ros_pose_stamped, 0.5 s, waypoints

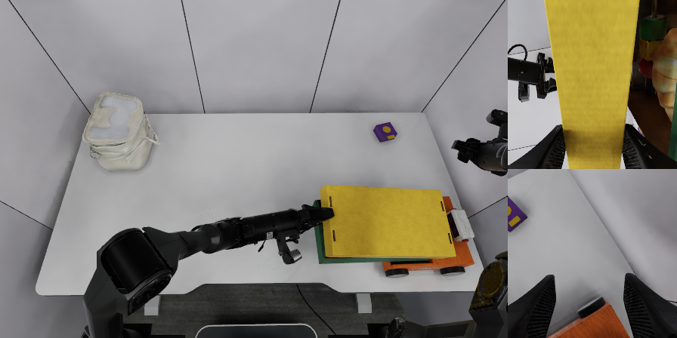R 388 -513 234, 51 -27 -82, -47 -88 0, 49. L 259 -150 178, 21 -97 -10, 12 13 -98, 42. Camera 10 19 856, 49 -1 -87, -1 -100 0
right_pose: {position: {x: 0.3881, y: -0.5134, z: 0.2336}, orientation: {x: 0.924, y: -0.234, z: 0.293, w: 0.072}}
right_gripper: {position: 0.0493}
left_pose: {position: {x: 0.2592, y: -0.1496, z: 0.1778}, orientation: {x: -0.024, y: 0.743, z: -0.658, w: 0.121}}
left_gripper: {position: 0.0416}

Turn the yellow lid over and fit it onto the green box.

right_pose: {position: {x: 0.3887, y: -0.5130, z: 0.2332}, orientation: {x: 0.925, y: -0.235, z: 0.290, w: 0.074}}
right_gripper: {position: 0.0499}
left_pose: {position: {x: 0.2615, y: -0.1471, z: 0.1651}, orientation: {x: -0.064, y: 0.752, z: -0.650, w: 0.087}}
left_gripper: {position: 0.0367}
